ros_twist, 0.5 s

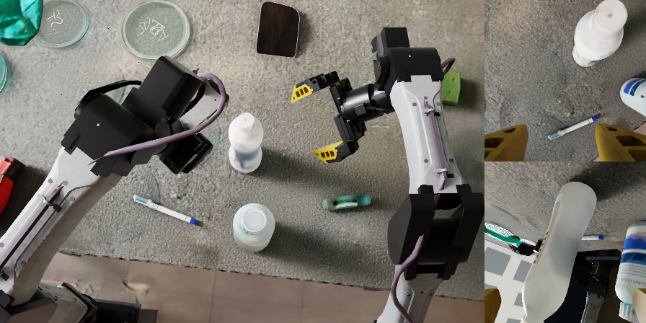R 382 -101 165, -18 74 -65, -81 -48 -32, 93. L 306 100 266, 33 -19 -93, -62 -78 -6, 48. Camera 53 -19 1049, 27 3 -96, 12 -99 0

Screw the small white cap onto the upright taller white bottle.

finished: true
